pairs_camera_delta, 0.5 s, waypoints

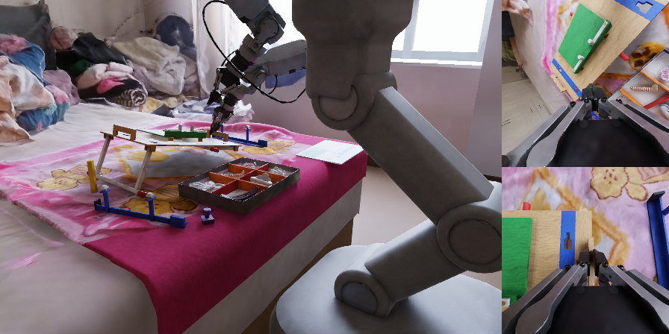R -154 -137 1581, -49 75 44, 61 -7 79, 9. L -134 -201 1264, -64 73 26, 77 59 23, 0. Camera 466, 0 -94 -33

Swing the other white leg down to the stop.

R: position x=-25 y=-113 z=-68 rotation rx=+12.6 ry=+2.4 rz=-8.4 grip=-9 | L: rotation rx=+0.0 ry=-0.1 rz=+0.0
